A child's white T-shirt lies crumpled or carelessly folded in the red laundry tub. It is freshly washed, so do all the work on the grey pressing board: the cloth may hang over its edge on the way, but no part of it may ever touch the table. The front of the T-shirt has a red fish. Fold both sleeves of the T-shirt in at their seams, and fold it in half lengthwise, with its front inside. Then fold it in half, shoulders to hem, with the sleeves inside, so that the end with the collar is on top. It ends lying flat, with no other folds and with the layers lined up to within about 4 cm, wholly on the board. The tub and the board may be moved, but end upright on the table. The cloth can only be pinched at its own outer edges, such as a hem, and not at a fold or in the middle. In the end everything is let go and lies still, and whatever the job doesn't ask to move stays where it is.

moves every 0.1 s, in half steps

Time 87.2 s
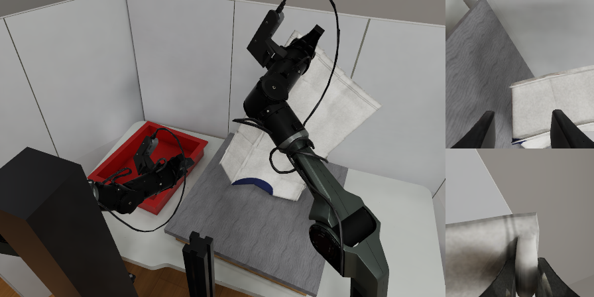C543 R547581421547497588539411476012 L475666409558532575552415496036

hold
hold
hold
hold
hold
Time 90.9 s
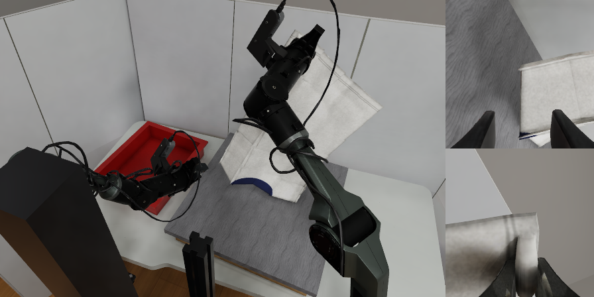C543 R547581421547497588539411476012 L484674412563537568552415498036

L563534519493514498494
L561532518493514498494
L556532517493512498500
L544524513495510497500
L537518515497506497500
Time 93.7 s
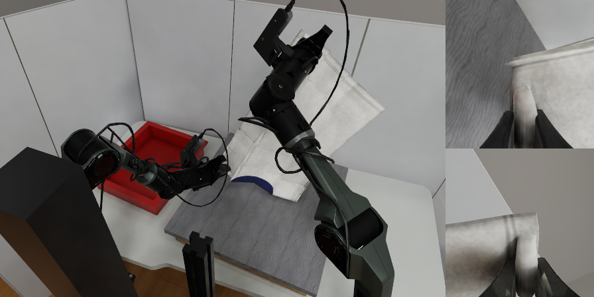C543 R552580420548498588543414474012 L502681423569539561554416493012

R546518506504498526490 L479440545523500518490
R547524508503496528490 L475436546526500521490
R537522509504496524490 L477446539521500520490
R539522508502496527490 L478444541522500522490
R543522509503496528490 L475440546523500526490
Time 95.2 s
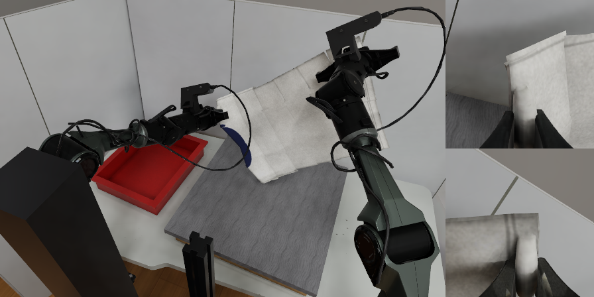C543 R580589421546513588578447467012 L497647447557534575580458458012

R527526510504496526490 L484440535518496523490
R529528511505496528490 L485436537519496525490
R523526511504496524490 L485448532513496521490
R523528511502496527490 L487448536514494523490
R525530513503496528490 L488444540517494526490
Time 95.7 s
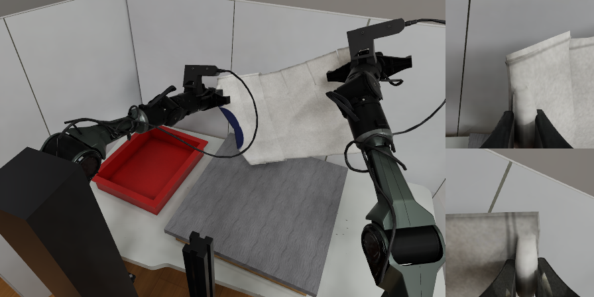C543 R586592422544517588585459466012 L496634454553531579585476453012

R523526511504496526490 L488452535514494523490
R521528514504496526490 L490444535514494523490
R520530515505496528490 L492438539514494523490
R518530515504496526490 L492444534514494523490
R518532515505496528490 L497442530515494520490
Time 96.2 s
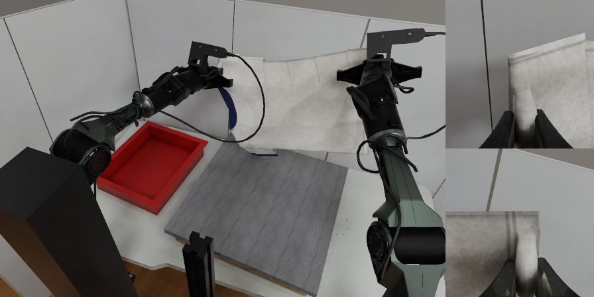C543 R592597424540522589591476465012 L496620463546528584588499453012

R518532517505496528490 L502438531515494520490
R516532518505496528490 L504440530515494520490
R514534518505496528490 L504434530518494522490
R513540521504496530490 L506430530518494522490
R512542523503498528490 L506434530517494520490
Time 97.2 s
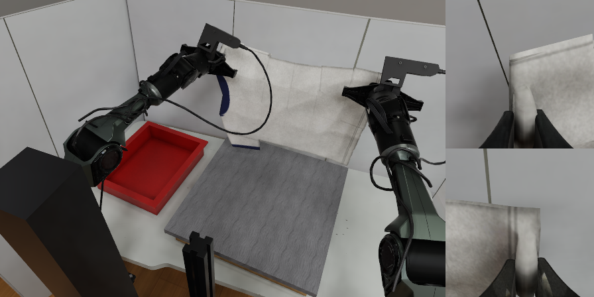C543 R594613418534534588593500464012 L497612463538531587586524454012

R463556445489498510490 L461548433478496505490
R465560444484498509490 L459550432480498504490
R466566442480498511490 L459550432480500502490
R469568439478500511490 L460552431480502502490
R469572439478500511490 L465552432479504501490
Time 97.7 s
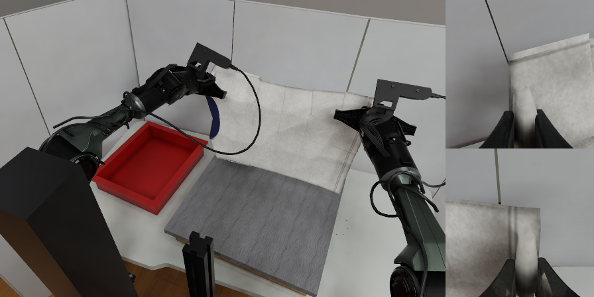C543 R587622405531544585594501465012 L490622450537543582584522450012

R467574437477500514490 L465554432480504502490
R467574439475500514490 L465554432480504502490
R467576439475502514490 L465556433480502502490
R467580439475502513490 L465560433478500505490
R467580439475502513490 L465562433479498507490
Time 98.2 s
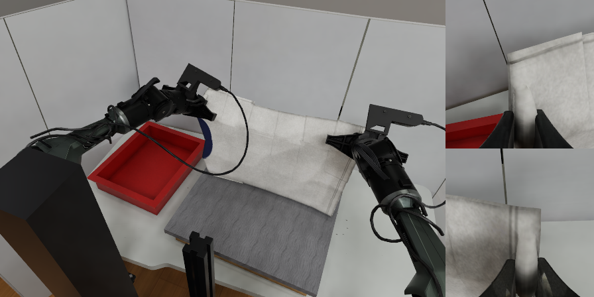C543 R581634392528557578594502465012 L485634437538554575581519445012

R470582440474504511490 L465564433478496509490
R470582440473504509490 L466568435476494510490
R470584442475506508490 L465568438475492508490
R474584441475506506490 L463570439476490510490
R477582442475508506490 L464570440477490512490
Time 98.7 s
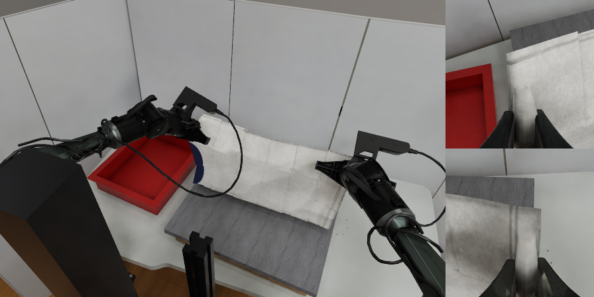C543 R576646381526568569593502463012 L481646426534566567581516443012

R477582442473508507490 L464570442475490514490
R479584444469506508490 L463572445471490516490
R480588446465504509490 L464576447468490517490
R482578453470502510490 L468564454471490516490
R481576456465500516490 L471564457467490515490
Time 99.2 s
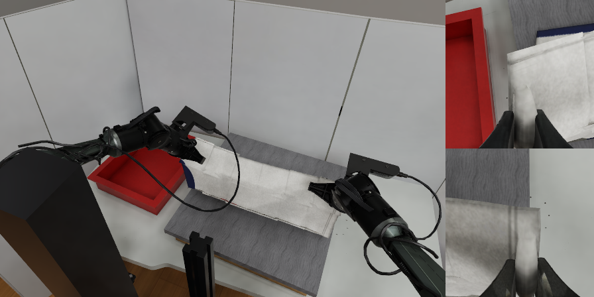C543 R572659371525579556591501459012 L476658416524579557581516443012

R482578458460500519490 L472570461459490518490
R485580461453498524490 L472572461454494521490
R487580462449498525490 L474566464452496522490
R486574465452496526490 L475558470454498519490
R485570467452496526490 L478556471453498518490
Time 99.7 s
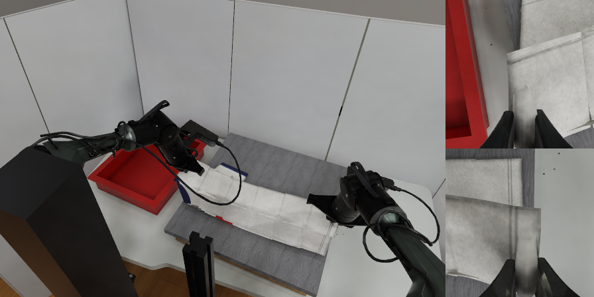C543 R569672364510594532591505459012 L472672410511594531580510441012

R482574466452494526490 L477562468454498519490
R482580464452494526490 L477568463452498520490
R479588463451498518490 L477576463454496519490
R480592465449500511490 L477580463456496519490
R480586458460502505490 L479574461468496513490
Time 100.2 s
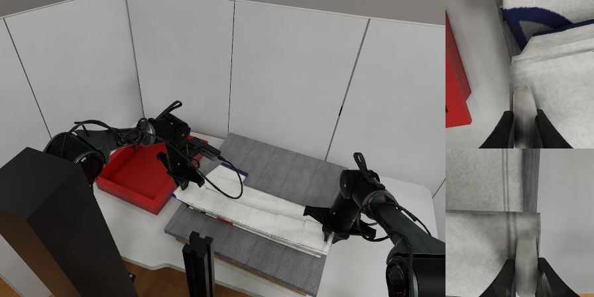C543 R567687359499600504592503460012 L470687405499600504579503438012

R479574456473502502490 L478562459480496509490
R479562456484502503490 L478552459487496504490
R481550468489502504490 L481540468491496503490
R482544478492502503490 L488534477494496502490
R482542483492502503490 L493532479494496502490
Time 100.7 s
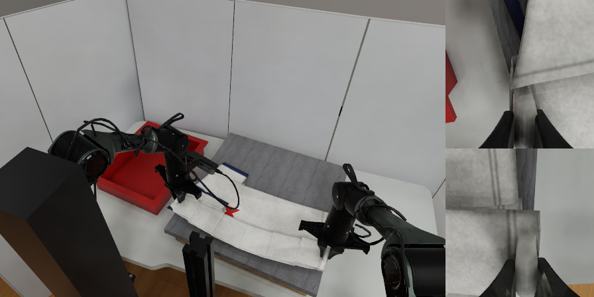C543 R565695354499600497592500460012 L467695400497600498579501438012

R482540483492502503490 L495530478494496502490
R484538484492502503490 L495528478494496502490
R484534484492502503490 L495524478496496501490
R486534484492502503490 L495524478496494501490
R486532484492502503490 L495522478494494502490
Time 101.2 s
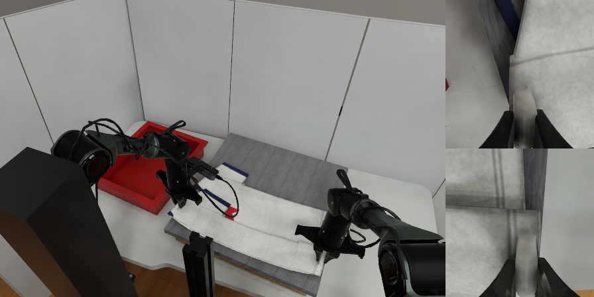C543 R564699353499600497592500460012 L468699399497600499578501438012

R486532484492502503490 L494522481494494502490
R488526483492502503490 L494516483495494504490
R491522484492502503490 L492512484495494504490
R491518484492502503490 L492508484494494502490
R491516484492502503490 L491508486494496502490
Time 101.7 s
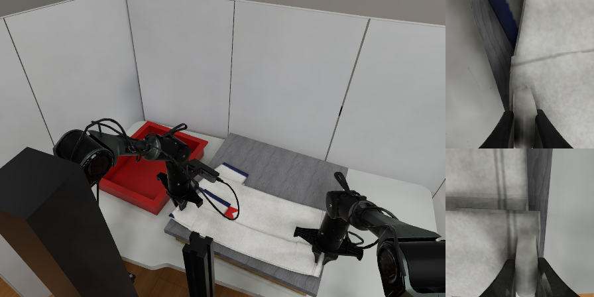C543 R563701353498600497592500460012 L468701398497600498578501438012

R491518484492502503490 L491506486495496504490
R491516484492502503490 L491506486495496504490
R494514487494502502490 L491506486494496502490
R495508491 L494504489
R497504497 L496502493
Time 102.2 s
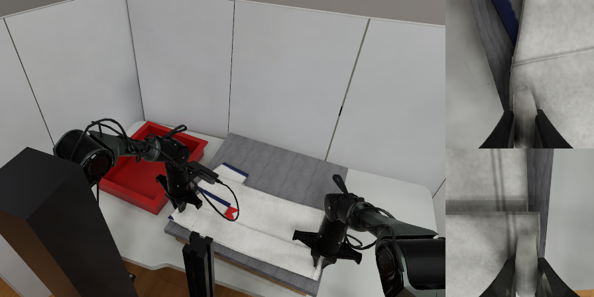C543 R563702351498600495591500459012 L467702397497600497579501439012

L497500497
hold
hold
hold
hold
R500498500500500500514 L497498499501500502514
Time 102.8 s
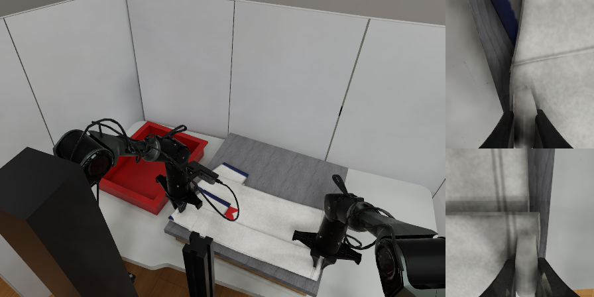C543 R562703351498600494591500459013 L467702397497600497579500439013

R500498500500500500513 L497498499501500502513
R500464500500500500521 L498462501502500499521
R500430500500500500512 L501426502503500497513
R503406503504500501508 L508418510507504496509
R509398501506500500500 L517426520508510493500
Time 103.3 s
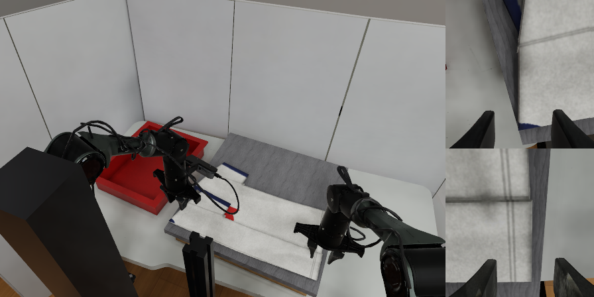C543 R562695352498600496591500459036 L467695396496600496580500440037

R509414501 L519448519507512496500
R518434503506500498500 L531466530508526497500
R527448504505500496500 L545478540508538499500
R533460506507500496500 L554488548509546501500
R536466507507498496500 L554496550508550504500
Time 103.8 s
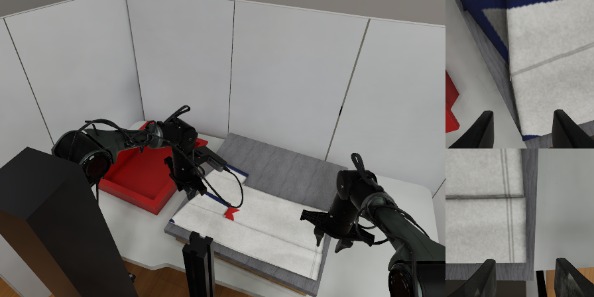C543 R565683354498600500591502458037 L474689402497600499567501426038

R536470507507498496500 L552496550510550505500
R538474506506498494500 L552496550510550505500
R538476506506498494500 L552496550509550503500
R539478508506498494500 L552496550511550503500
R539478508506498494500 L554496550511552503500
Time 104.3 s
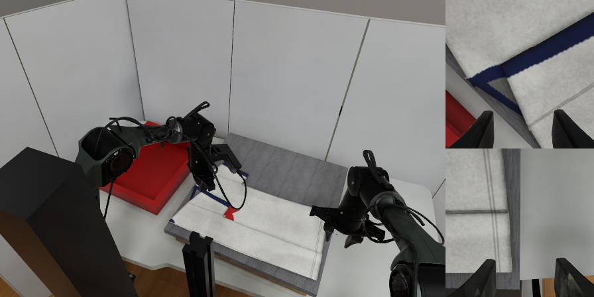C543 R570681356499600503591502458037 L483690410496600504543505410038

R539480508508498493500 L554496550511552503500
R539482508508498493500 L554496550511550503500
R539482510509498495500 L554496550511550501500
R539482510509498495500 L556494549513550500500
R539482515509498495500 L555494547513550500500
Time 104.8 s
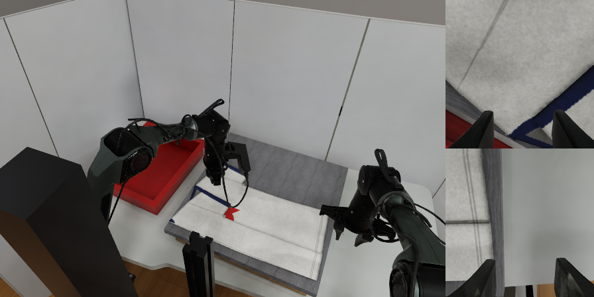C543 R577680356501600505591501458037 L494692421497599511508511401038

R539482515508498493500 L555494547513550500500
R539484517508498493500 L556496549513550500500
R539486517508498493500 L556496549512550498500
R539490517508498493500 L555496547512552498500
R537492515507498496500 L552494544512548498500
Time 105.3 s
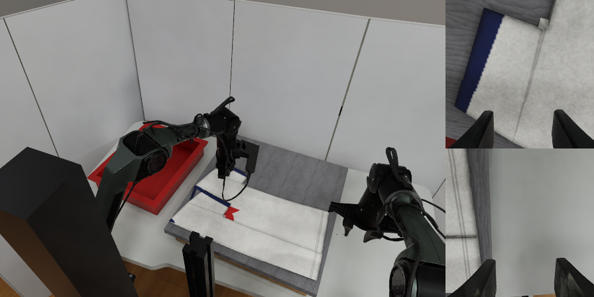C543 R582679358503600509591501458037 L504693430502599517475517405038

R534492514507498496500 L547492539511542496500
R530492513505498496500 L538492532509534497500
R521492512505498496500 L526492521507522496500
R518492511 L523492520505518496500
R518492511 L523490520505516496500
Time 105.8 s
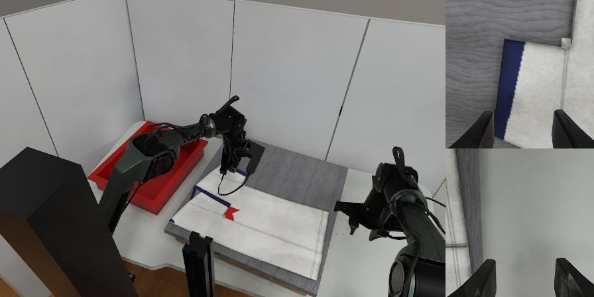C543 R586679359504599510591501459037 L509694434506598519459520411038

R518492511 L523490520505516496500
R518492509 L520490517505516496500
R518492509505500496500 L520490517505514496500
R518492509505500496500 L520490517504514494500
R516492510505500496500 L520490517504512494500
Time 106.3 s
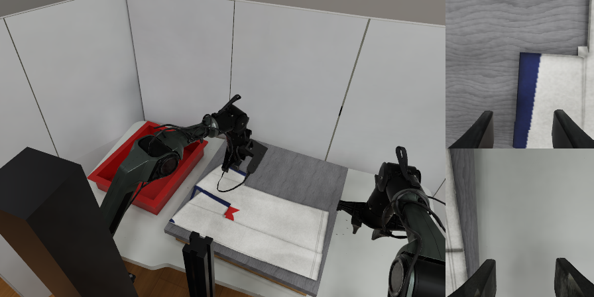C543 R587679360504599511591501458037 L513695437509598520450522416038

R513492508 L515490512503510497500
R513492506 L509490510503506497500
R513492506 L506490506
R511492507 L506488506
R508494506 L506488506
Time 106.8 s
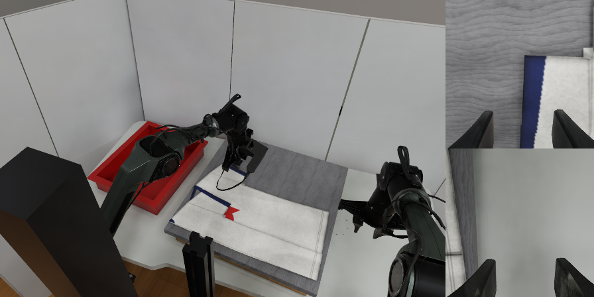C543 R588678361505599512591501459037 L514695437510597520447522418038

R505496503 L506488506
R504498501 L504492505
L503494503
hold
hold
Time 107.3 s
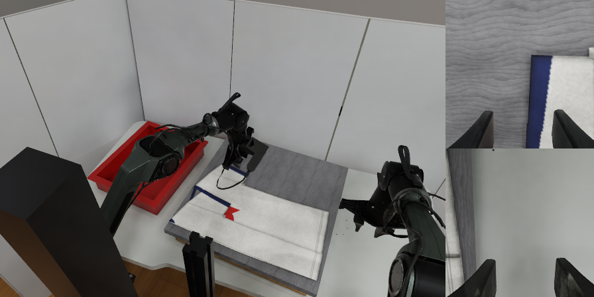C543 R589678361505599513591500459037 L514694438511597521447523418038

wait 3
L501520502
L501536504
L501548504
L501550504
L502542506
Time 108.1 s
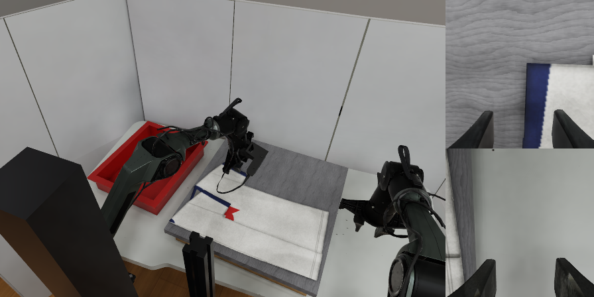C543 R589678361505599513591500459037 L514699438511597520447523418038

L502532506
L501526504
L499526503
L498528501
L498528501
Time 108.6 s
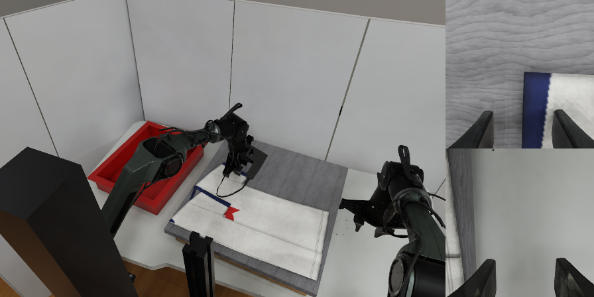C543 R589678361505599513591500459037 L514703439511597520447523418038

L499524503
L501518502500500500462
L500516500501500502462
L498514501501500502478
L498514501501500502489
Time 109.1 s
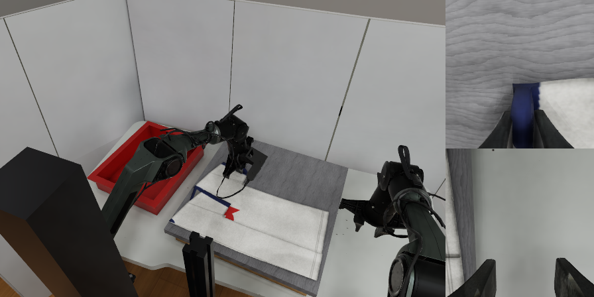C543 R589678361505599513591500459037 L515704439512597520447523419012

L496512501501500502489
L498512501501500502489
L496512499
L495510497
L495510497
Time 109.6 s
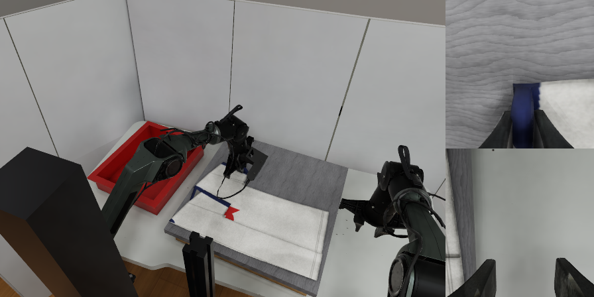C543 R589678361505599513591500459037 L515705440513597521447525419012

L494510496
L494508496
L494508496
L494508496
L494508496
L493478492511498501490
L491448486524496503490
L491426480535496499490
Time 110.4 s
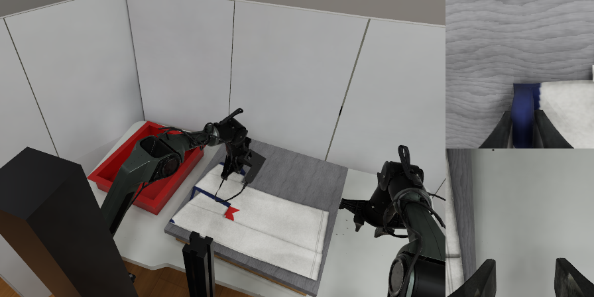C543 R589678361505599513591500459037 L512704438508596527448527419012

L501404477546496491490
L507394477551496483490
L508394474552494479490
L509412476547496476490
L507426477542496475490
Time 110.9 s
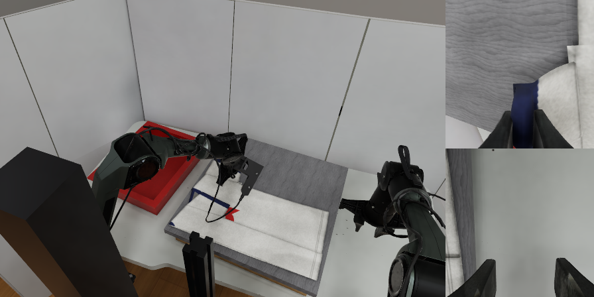C543 R589678361505599513591500459037 L508692431510583554451552429012

L510440480539498477490
L511446482535498478490
L511450482532498477490
L511452482530498477490
L509454476530498477490
